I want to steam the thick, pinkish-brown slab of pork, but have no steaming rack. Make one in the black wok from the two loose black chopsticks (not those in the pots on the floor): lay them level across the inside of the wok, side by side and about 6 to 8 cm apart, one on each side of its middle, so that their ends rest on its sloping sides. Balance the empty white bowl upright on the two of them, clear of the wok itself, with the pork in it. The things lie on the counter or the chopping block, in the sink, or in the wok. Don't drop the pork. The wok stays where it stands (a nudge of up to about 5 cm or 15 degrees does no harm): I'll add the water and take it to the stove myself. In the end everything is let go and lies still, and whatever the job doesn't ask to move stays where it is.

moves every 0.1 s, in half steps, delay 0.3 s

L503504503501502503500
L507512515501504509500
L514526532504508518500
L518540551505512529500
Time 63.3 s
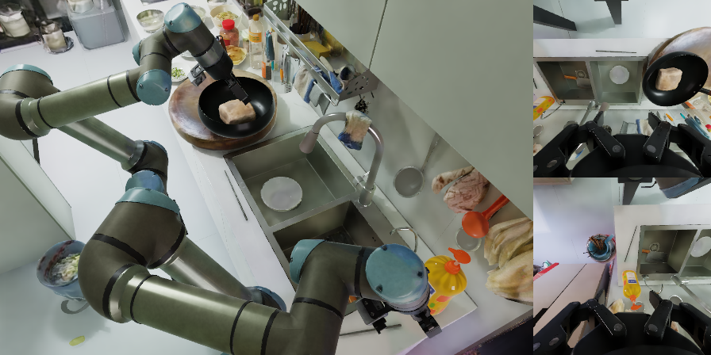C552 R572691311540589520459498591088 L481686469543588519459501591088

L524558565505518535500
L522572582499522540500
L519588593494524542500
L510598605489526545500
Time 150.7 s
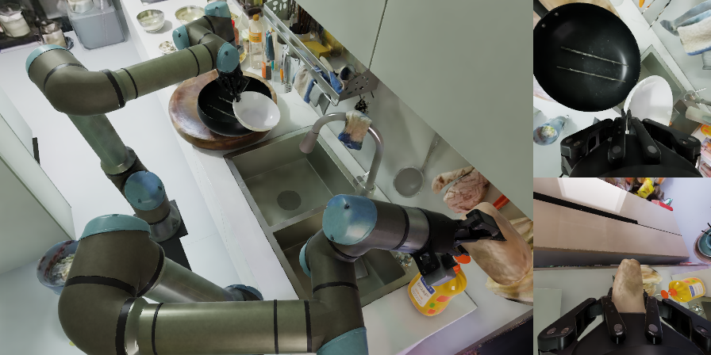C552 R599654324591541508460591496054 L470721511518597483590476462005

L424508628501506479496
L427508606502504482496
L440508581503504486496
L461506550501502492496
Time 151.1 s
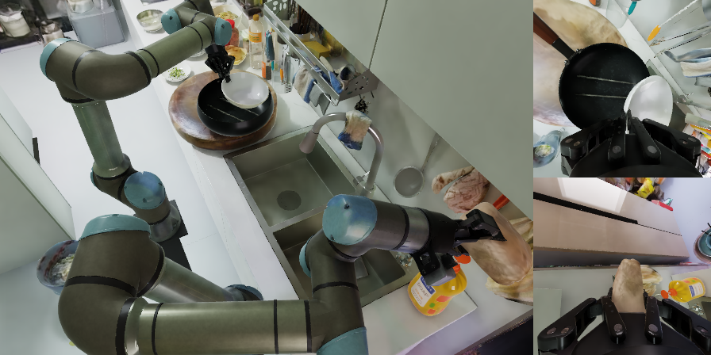C552 R599654324591541508460591496054 L457721537531593479583463458005

L482504521
L494502504
hold
hold
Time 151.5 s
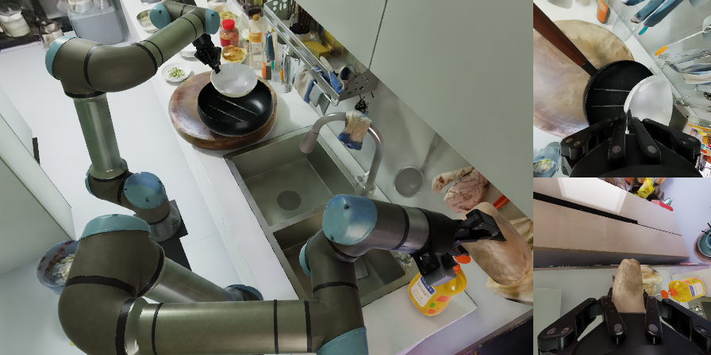C552 R599654324591541508460591496054 L449722548537591479580458457005

hold
L501532503
L504600506
L503660503
L501648498
L499578496
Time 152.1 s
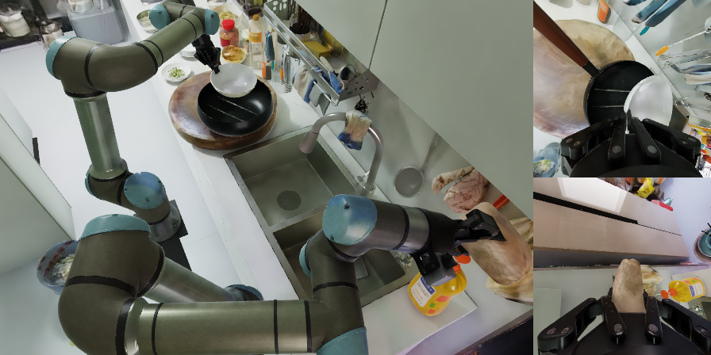C552 R599654324591541508460591496054 L449725548537591479580458457005

L501522498
hold
hold
hold
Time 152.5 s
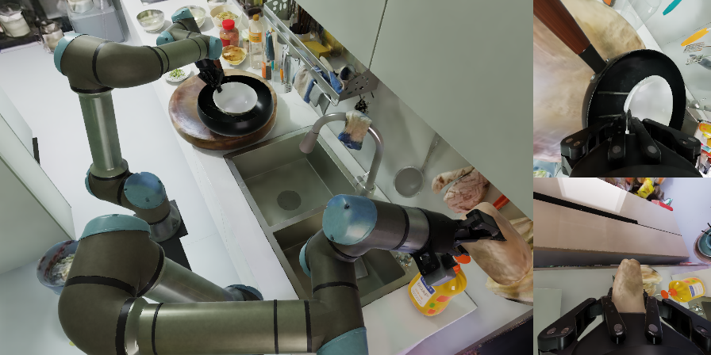C552 R599654324591541508460591496054 L449746548537591479580458457005

L501508498
L501516498
L501518498
L502516501
L502512501
L500510500
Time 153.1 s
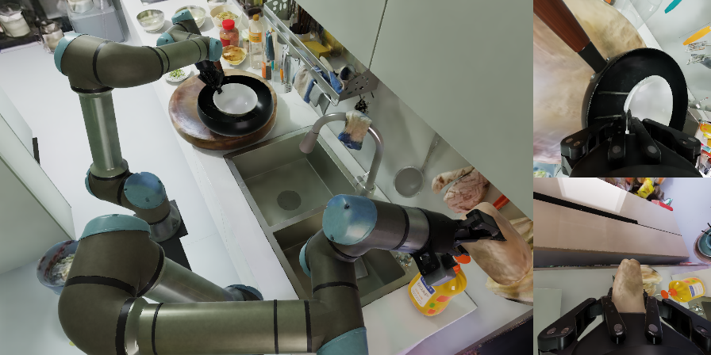C552 R599654324591541508460591496054 L449748548537591479580458457005

L500506500
hold
hold
L500500500500500500515
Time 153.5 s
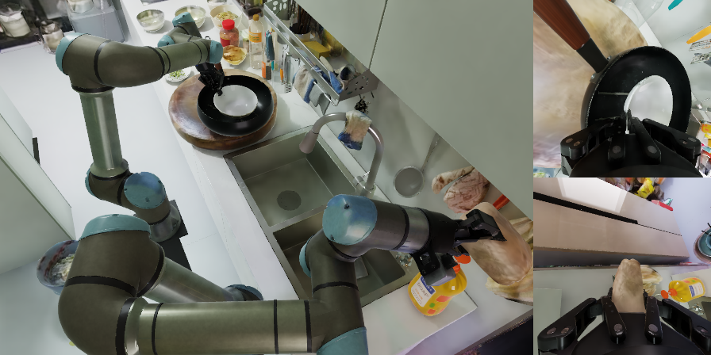C552 R599654324591541508460591496054 L449750548537591479580458457005

L500500500500500500515
L500500500500500500515
L500500500500500500505
hold
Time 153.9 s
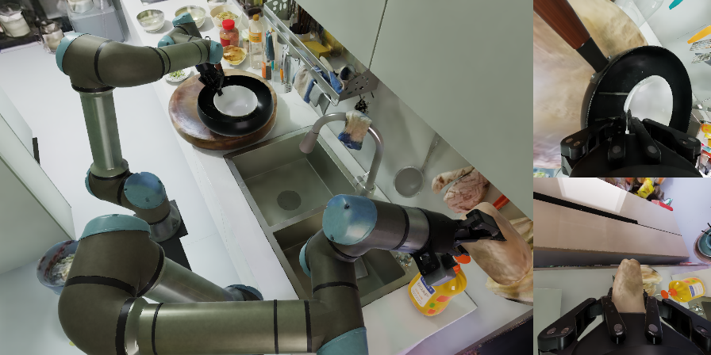C552 R599654324591541508460591496054 L449750548537591479580458457015

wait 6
L495490502
L492478504
L487468506
L489468507
L492480504
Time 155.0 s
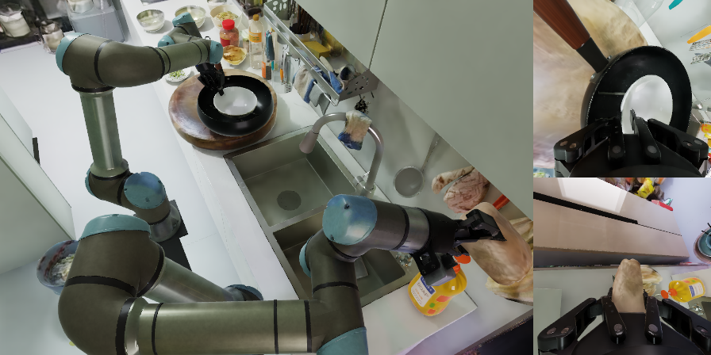C552 R599654324591541508460591496054 L449749548537591479580458457020

L497490501
L498498499
hold
hold
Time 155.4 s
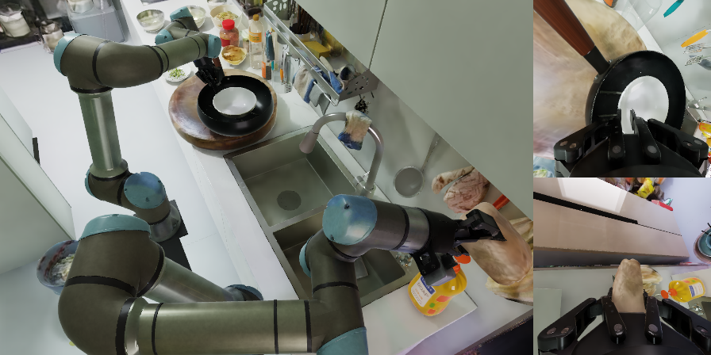C552 R599654324591541508460591496054 L448745549537591479580458457020

L489484509
L467444527
L438396546
L417368550
L414372540
L437408523
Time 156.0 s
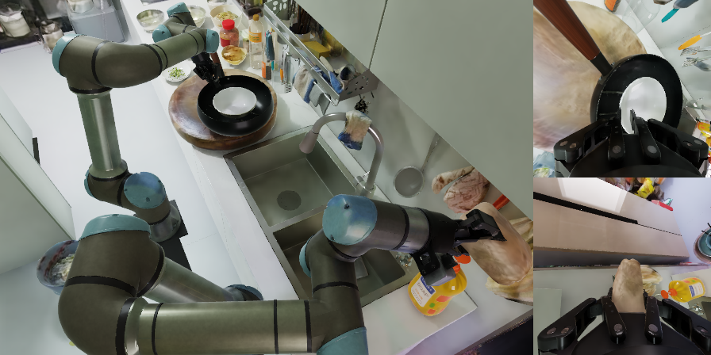C552 R599654324591541508460591496054 L444739552537591479580458457020

L470458509
L493492502
hold
hold
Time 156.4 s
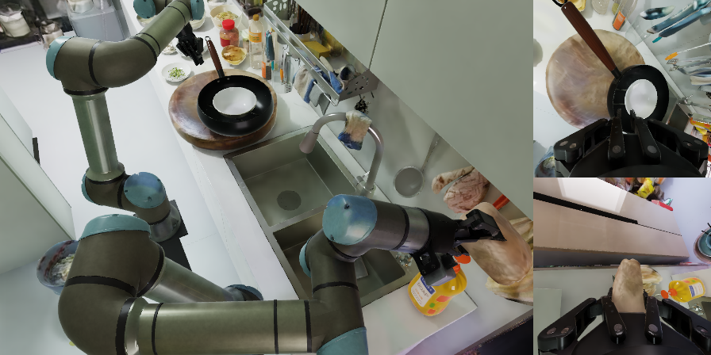C552 R599654324591541508460591496054 L431719558537591479580458457020

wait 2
R498500512502496501490
R495502545501488503490
R489504593501476504490
R479504645497464508490
R462506684497454508490
